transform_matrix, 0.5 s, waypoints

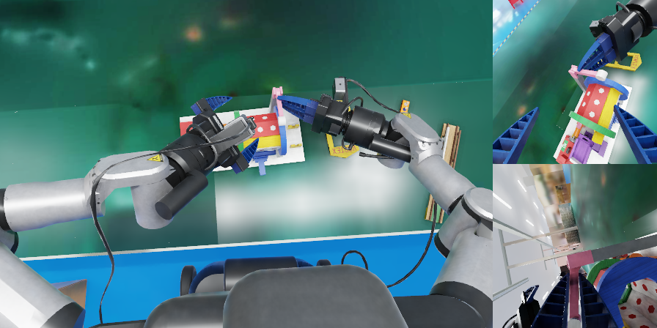R 463 -82 194, 44 89 -13, -23 -2 -97, 12. L 397 22 278, 54 -56 -63, -82 -50 -27, 102. Camera 184 21 1071, 15 -1 -99, -6 -100 0
right matrix: 0.868 -0.234 0.437 0.463 -0.455 -0.025 0.890 -0.082 -0.198 -0.972 -0.128 0.194; gripper: 0.012
left matrix: 0.163 -0.824 0.542 0.397 -0.662 -0.498 -0.559 0.022 0.731 -0.268 -0.627 0.278; gripper: 0.102

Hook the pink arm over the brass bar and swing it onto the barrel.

right matrix: 0.888 -0.013 0.459 0.464 -0.459 -0.003 0.888 -0.083 -0.010 -1.000 -0.009 0.188; gripper: 0.009
left matrix: 0.162 -0.824 0.542 0.397 -0.662 -0.498 -0.559 0.022 0.732 -0.269 -0.627 0.278
